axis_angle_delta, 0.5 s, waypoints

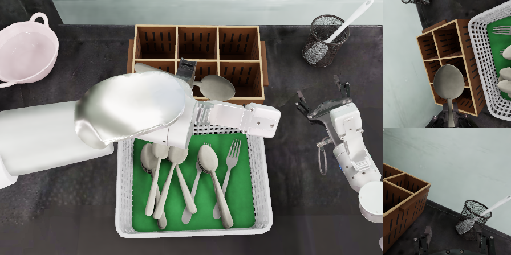R 581 -245 128, 96 27 -10, 28 -90 33, 70. L 521 23 252, 64 -13 -76, -74 19 -65, 8. Camera 152 4 873, 41 2 -91, 2 -100 -1

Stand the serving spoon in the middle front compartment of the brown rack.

left position: 3.5 -0.7 0.2; rotation: -0.71 -0.07 0.70 35.6; gripper: 0.0
